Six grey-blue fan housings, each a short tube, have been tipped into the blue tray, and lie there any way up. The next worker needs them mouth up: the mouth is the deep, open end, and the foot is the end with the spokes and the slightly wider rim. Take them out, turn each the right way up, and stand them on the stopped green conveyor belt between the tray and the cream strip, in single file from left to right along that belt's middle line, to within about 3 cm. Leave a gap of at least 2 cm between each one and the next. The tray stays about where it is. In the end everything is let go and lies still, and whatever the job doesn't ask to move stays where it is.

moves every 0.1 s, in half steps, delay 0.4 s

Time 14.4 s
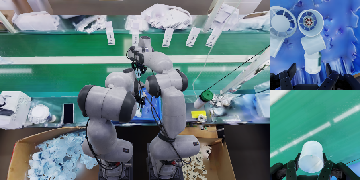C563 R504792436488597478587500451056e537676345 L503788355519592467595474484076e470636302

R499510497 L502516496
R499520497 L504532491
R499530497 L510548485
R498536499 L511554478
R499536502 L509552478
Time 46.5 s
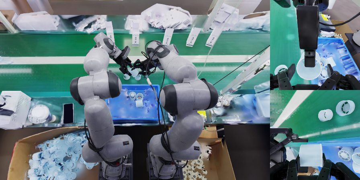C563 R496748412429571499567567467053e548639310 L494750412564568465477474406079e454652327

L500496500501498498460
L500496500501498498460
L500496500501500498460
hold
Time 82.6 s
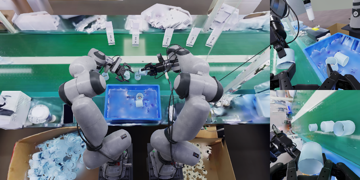C563 R513764422411546497546589492055e567657331 L494762406582546466451527417078e437662331

R528552534483500454490 L524530452538526541500e548440439
R527558536483500454490 L526528452537528543500e544446442
R524564537483500454490 L527526455535530542500
R524568537482500455490 L524526456533528541500
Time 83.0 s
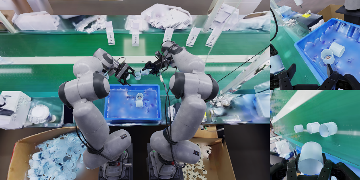C563 R517768425424565491565575486055e562658332 L497768401570565472441532426078e443652323

R524570538484500456490 L522524460531528542500
R524570537484500456490 L523524462530528544500
R522570533482498455490 L528522465530528544500
R522568528482498455490 L532520467528528543500
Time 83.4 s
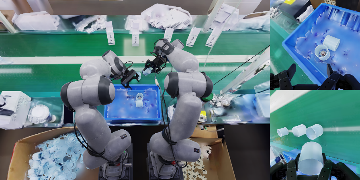C563 R522773429442580484581555481055e557660335 L501773395553582478427530439078e450645316

R512554521486498469490 L527510477520522532500e529486477
R509554518487498471490 L525508481517520529500e524490483
R510552512486498473490 L522506486515520528500
R511550510486500473490 L523508489516520526500
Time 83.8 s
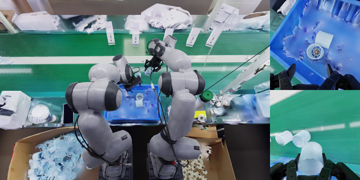C563 R526780433462590478591533477055e551665340 L502779389532594486415522452078e457640310

R505544507490500479490 L526504493513516520500
R502542505490498484490 L525502494510514516500
R502540501492498485490 L521500497508512515500
R502538501492498485490 L519502498508512515500
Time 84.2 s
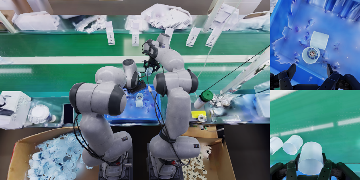C563 R527785435476593474595518476055e547671344 L504782385517598492409512460078e461639307

R501540498492498485490 L521504499510514516500
R499540497490498484490 L523504498510514516500
R499536497492498489490 L522500500507512512500
R498530499495498493490 L521496503505508509500
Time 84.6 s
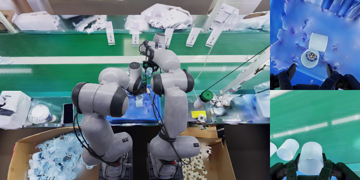C563 R528788436484594471597508475055e544675346 L506783383509600495407507465078e463638306

R499526497495498496490 L516494508505508504500
R502520496495498497490 L511494510505506504500
R500520496 L511494510503506504500
R500520496 L513494509503506504500
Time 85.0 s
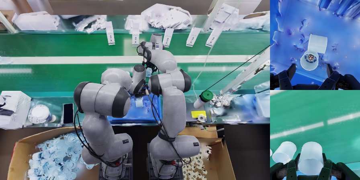C563 R528791436490595469597502475055e542678347 L507785381503600498405502469078e465638306

R499520497 L516494508503506504500
R499516497 L513494509
R498508499 L507496508
L502498505
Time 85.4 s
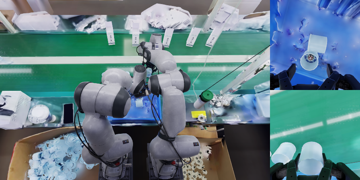C563 R528791436491594468597501475055e541680348 L507785381501600499405501469078e465638306

R500494500 L496500503
R502494501 L496502500
R501496498 L496504498
R502498496 L499504497
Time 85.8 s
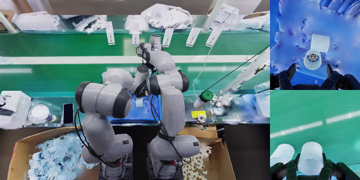C563 R528794436492594467597500476055e541682349 L509784382500600501404501472078e466638306

R500498496 L499504497
R500498496 L501502498
R500498496
R500498496
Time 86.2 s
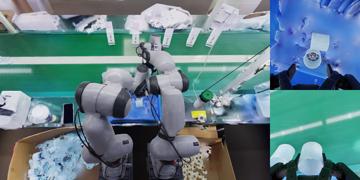C563 R528794436492594467597500476055e541682349 L509784383500600501404500471078e466638306

R500498496
R500498496 L503504499
R500498496 L503504499
R500498496 L503502499
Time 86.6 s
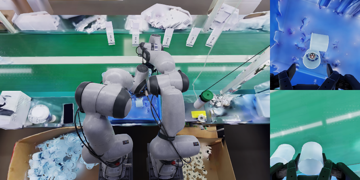C563 R528794436492594467597500476055e541682349 L508784382500600500404500471078e466638306

R500498496
hold
hold
hold
hold
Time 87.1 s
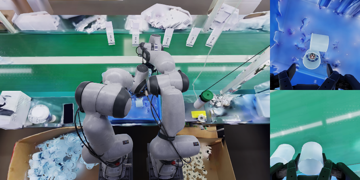C563 R528794436492594467597500476055e541682349 L509784382500600500404500471078e466638307

hold
hold
hold
R498502504
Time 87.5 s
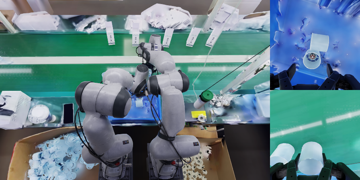C563 R528794436492594466597499476055e541682349 L509784382500600500404500471078e466638307

R500502504
R500502504
R500510504 L500514500
R500518504 L500526500
R497528505 L500542500
R497536505 L501554503
R496532507 L504546506
R496534507 L507546508502496496500
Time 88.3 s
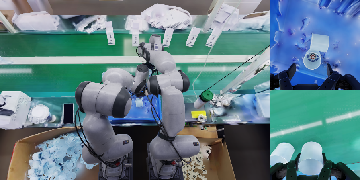C563 R528793435492594466597500476055e541681349 L509784382500600500404500472078e466639307

R497532510 L509542509504496497500
R497530510 L508538511504496497500
R497528512 L509534509504496497500
R497526512 L509530509504496497500
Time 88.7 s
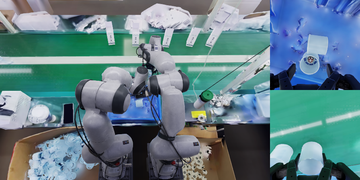C563 R529796435492594466597499476055e541682349 L508790381499600498404498473078e465641311

R497526512 L509528509505496498500
R496524513 L509522509505496498500
R496522513 L507520508505496498500
R496520513 L507518508505496498500
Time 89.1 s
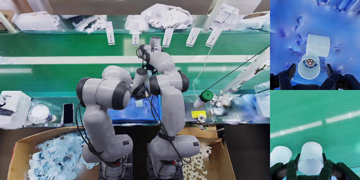C563 R529798435492594466597499476055e541683349 L508795381499600497404499473078e464643315

R496518513 L507516508505496498500
R496518513 L507514508505496498500
R497516514 L507512508504496497500
R498512513 L505510507504496497500
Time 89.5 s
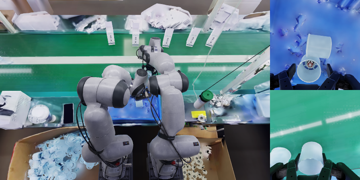C563 R529800435492594466597499476055e541684349 L508797381499600498404499473078e464644317

R499508511502500501531 L505508507504496497460
R500508509502500501531 L505508507505496498460
R498508508500500500530 L505506507505496498460
R500506504500500500523 L505506504503496499460
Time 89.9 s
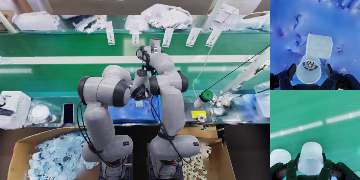C563 R528801435492594466597500476055e541685350 L508798381500600498404499473078e464645318

R499502502500500500514 L503504499503498499460
R500498500500500500506 L501498498503498499460
R501494498 L501498498503498499460
R501494498 L501498498
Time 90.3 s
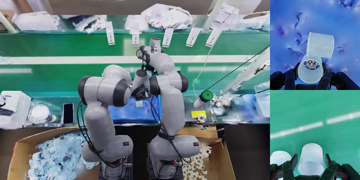C563 R528802436491594467597500476075e541686350 L508799382500600499404500472056e464646319

R500494496 L501498498
R500496496 L501500498
R500496496 L501500498
R501496494 L501500498
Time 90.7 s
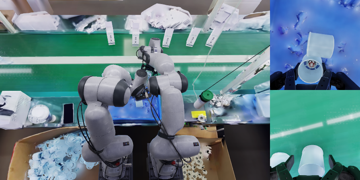C563 R528803437491594467597500476086e541687351 L508799382500600499404500472056e464646319

R501496494 L501498498
R501496494 L501500498
R501496494 L501498498
R500496496 L501500498
R500496496 L502500496
R501496494 L501498498
R501496494 L502500496
R501496494 L501500498
R500498496 L502500496
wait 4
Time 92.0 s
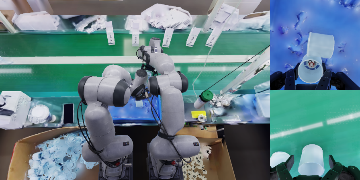C563 R528802437491594467597500476086e541687350 L509799382500600499404500472055e464646319

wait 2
R501472507 L502474505
R502442514500498500500 L501448512
R502414519503486508500 L500406522500490500490
R502398523507474517500 L498368526499480502490
R503408517509468522491 L489356517498476504490
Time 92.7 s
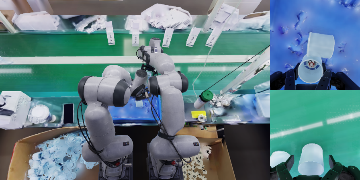C563 R528802436491594467597500476086e541686350 L509799382500600499404500472055e464645318

R503426508509468522491 L486358506497476505490
R503444499507470521493 L484368492496476505490
R499468493504478515500 L486408484494484504490
R496478476504476515500 L470424497494482504490
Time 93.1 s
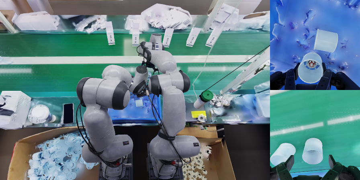C563 R528791438490594468598505483085e542682349 L510789387503600501406503465055e465642314

R492484462505474516500 L454436511493480501490
R491482455509472518500 L446440525493476501490
R492482454511472519500 L435456537493472501490
R492482449513474520500 L430470543491472500490
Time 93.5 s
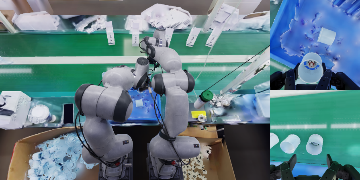C563 R529782439486594470599514495077e546677347 L510774390501600503411502454055e467637302

R492484447514474522500 L429484550492470498490
R493490461512482517500 L449494535492478498490
R493492461511482519500 L450506538492480498490
R489492459513482520500 L448512542491478500490
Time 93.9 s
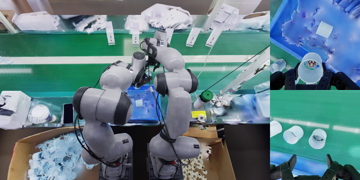C563 R528779433483594470597522511077e548670343 L502766396500600503417502444055e466635299

R485492457514478522500 L439514552491476500490
R489492468513486520500 L450512542491482500490
R491490469513486520500 L448514546491480500490
R490490466514484520500 L445514549491478500490
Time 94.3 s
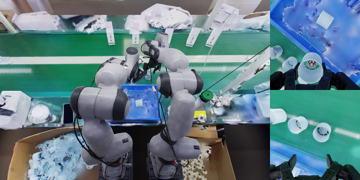C563 R528777426480593471593527524077e550662338 L493764403500600504425503434055e464636302

R490490462516480521500 L437514556491474500490
R491492473514486518500 L450510542492482498490
R492492471514486518500 L447514545492480498490
R490490471515484519500 L445516549492478498490
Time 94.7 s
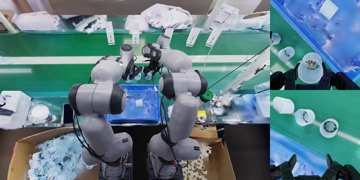C563 R527777420477593471588533534077e551658334 L485766409500600504431503427055e461638307

R490490466518480522500 L437516556491476500490
R492490476516486517500 L449512544491482500490
R493488474516486517500 L448520546491480500490
R493488474518484518500 L448526548492478498490
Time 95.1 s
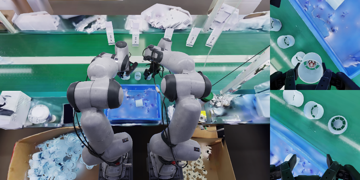C563 R526776413473592472580537546077e552652329 L476768418501600504441503419055e457642313

R491488469519482520500 L440532555494474499490
R494490481516488517500 L453526541492482498490
R495488478518488518500 L460544536491480500490
R494486477520484519500 L464558532491478500490
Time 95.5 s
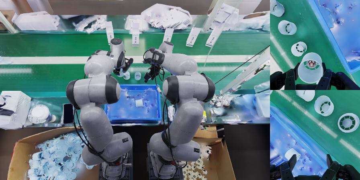C563 R525775407470592474572540557077e553648324 L468770426500600503450503413055e454646319

R492486471521482521500 L464572533491474500490
R491484464523478522500 L474588525494474499490
R491482460524476523500 L486598520494476499490
R492484467523480520500 L497588514496480498490
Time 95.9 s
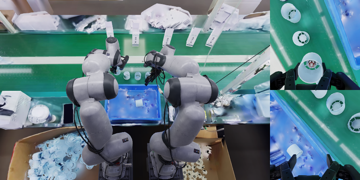C563 R524775401466591475564542565077e554645320 L461774432500600503459503409055e451651324

R493482461527478522500 L503560513498486499490
R491482455531474524500 L502530510500492500490
R490486448534470526500 L500508509
R490488444535470524500 L496496507
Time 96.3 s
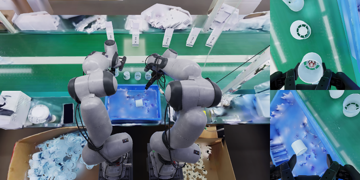C563 R523774393461589476548542577077e554641314 L456786435500600501472501404055e449658331

R489496446537468525500 L496496505
R488502447538468523500 L496498503
R485518457540468524500
R483530467540470524500
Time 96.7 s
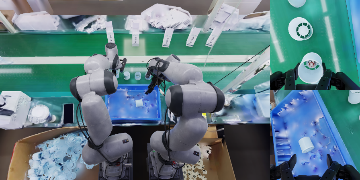C563 R521774383454586478530538587077e552638307 L457792436501600501477501403055e449662335

R484540488539472521500
R487542505535476519500
R488540521531482518500
R489530530524490514500
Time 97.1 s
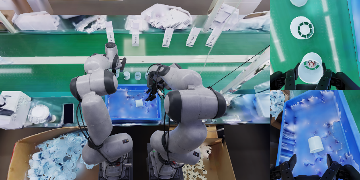C563 R519776371448583480508527596077e550635300 L457792436500600501477501403055e449662335

R490528538519494511500
R491526540517496511500
R491524540515498510500
R491524540515498510500
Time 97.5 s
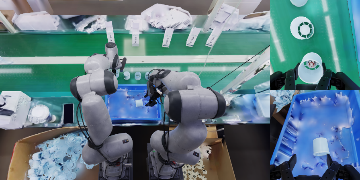C563 R517782365444581484491514599077e550635301 L457792436500600501477501403055e449662335

R491522540513500509500
R490522542513500511500
R490522542513500511500
R492516543512502508500
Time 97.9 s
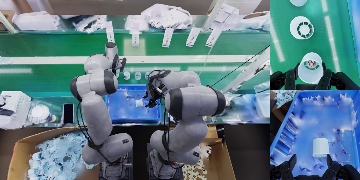C563 R516786365442580485485508599077e552637304 L457792436500600501477501403055e449662335

R495512547510504507500
R495506547508506506500
R496502549508508506500
R496502549508508506500
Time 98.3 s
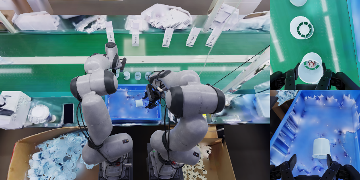C563 R515788364441579485481504598077e553638306 L457792436500600500477500403055e449662335

R496502549506508505500
R496502540505506504500
R498504528503504504500
R497504514
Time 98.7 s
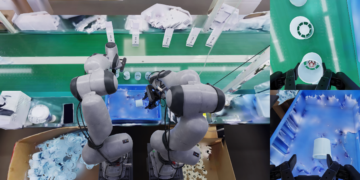C563 R515789364441579485480503598077e553638308 L457792436500600500477500403055e449662335

R500502504
hold
R502498496
R502496496
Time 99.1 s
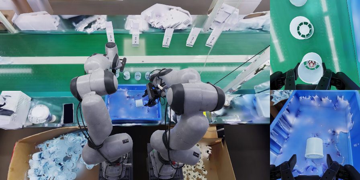C563 R515789370439578489483500598077e554639310 L457792436500600500477500403055e449662335

R502496496
R502496496
R502496496
R502496496
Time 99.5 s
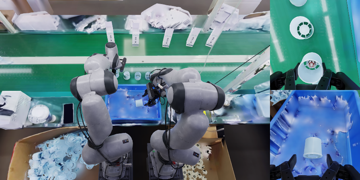C563 R515790370438578489483500599077e555640311 L457792436500600500477500403055e449662335

R502496496
R502496496
R502496496
R503498495
R501498494
R501500494
R501500494
R500500496
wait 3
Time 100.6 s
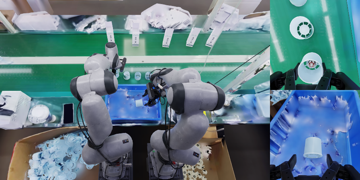C563 R515790370438578489483500599077e555640310 L457792436500600500477500403055e449662335

hold
R490510502 L500508500
R483520503 L500516500
R473534505500502500500 L502526501498500499490
R466544506 L501532503
R471542506 L500526504
R471544506 L500524509
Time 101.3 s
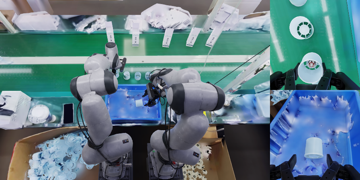C563 R515790370439578489483500598077e555640310 L457792436500600500477500403055e449662335

R474542507 L499520511503500499490
R475540510 L499518511
R474536512 L499516511
R475534514 L498516513
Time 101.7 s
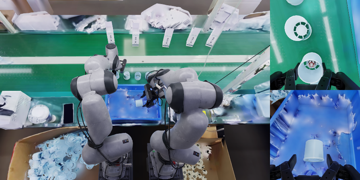C563 R511793369440579489482500598077e554641313 L457796435501600498477498403055e449664336

R476532517 L499514515
R478528518e527528536 L499512515
R480526517e528526534 L499510515
R480524517500504504500 L499510515
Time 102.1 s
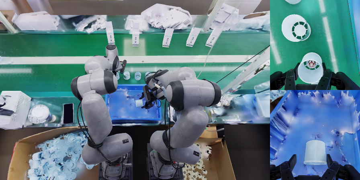C563 R509797367440579489482501598077e554643316 L457799434501600497477498403056e449665337

R485520517500504504500 L499508515
R487518518500504504500 L499510515
R489514519500504504500 L499510515
R489512519500504504500 L499510515
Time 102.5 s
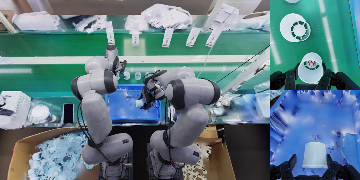C563 R507799367440579489482500598077e555644318 L457800434501600497477497403056e448666338

R491512518500504504460 L499510515504500500530
R491512518500504504460e527518522 L499510515504500500530
R492512516500504504460e526518519 L499510515504500500530
R495510511500502504460 L497508510504500500522
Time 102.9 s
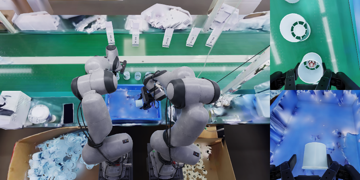C563 R507800367440579489482501598077e556645319 L457800434501600497477497403056e448666338

R497508505499502502460 L498502504502500501513
R499508502500500500460 L496496498
R498508499500498500460 L496492498
R498508499 L497492496
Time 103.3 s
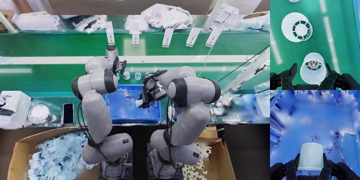C563 R506800369439579490484500599056e558646320 L457801436501600499477499403076e448667338

R498508499 L498492495
R498508499 L499494493
R499508497 L499494493
R499508497 L499494493
